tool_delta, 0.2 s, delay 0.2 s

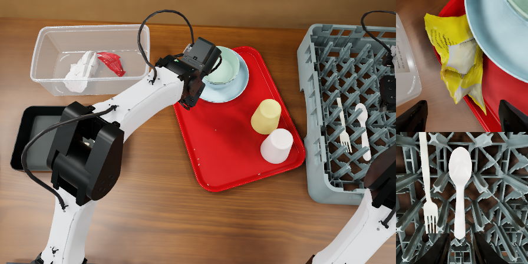R 438 659 354, 2 100 6, 100 -2 -6, 21. L -57 739 462, -18 84 51, 86 39 -34, 59. Camera 817, 0 91 41, 100 0 0

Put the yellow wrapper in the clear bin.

R500500500500500500499 L501500513499500500501
